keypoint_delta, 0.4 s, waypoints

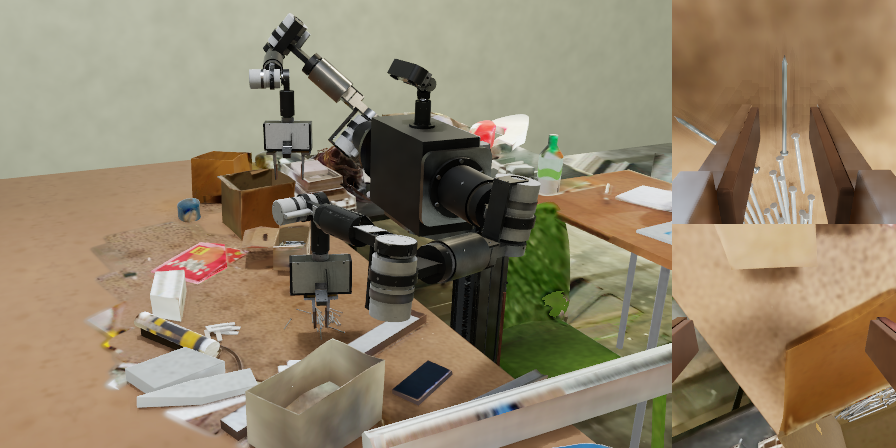R -142 593 2059, 1 100 0, -100 1 7, 73. L -36 785 1473, 0 100 0, -100 0 -7, 21. Camera 822, 0 34 94, 100 0 0

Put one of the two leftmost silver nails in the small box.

R500500500504500500495500501 L499516501505500500496500499
